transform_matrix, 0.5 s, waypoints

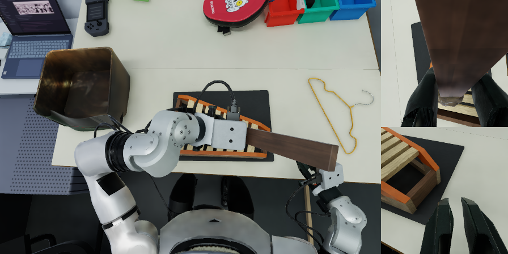R 200 -255 100, 84 34 -42, 36 -93 -2, 12. L 247 -21 257, 21 -54 -82, -94 11 -31, 28. Camera 141 10 701, 24 9 -97, 2 -100 -9
right matrix: 0.397 0.364 0.843 0.200 0.136 -0.931 0.338 -0.255 0.908 -0.019 -0.419 0.100; gripper: 0.012
left matrix: -0.256 -0.944 0.207 0.247 -0.837 0.109 -0.536 -0.021 0.484 -0.311 -0.818 0.257; gripper: 0.028

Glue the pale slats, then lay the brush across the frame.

right matrix: 0.405 0.268 0.874 0.188 0.105 -0.964 0.246 -0.270 0.908 -0.008 -0.419 0.104
left matrix: -0.162 -0.946 0.279 0.289 -0.965 0.211 0.154 0.004 -0.204 -0.245 -0.948 0.173; gripper: 0.000
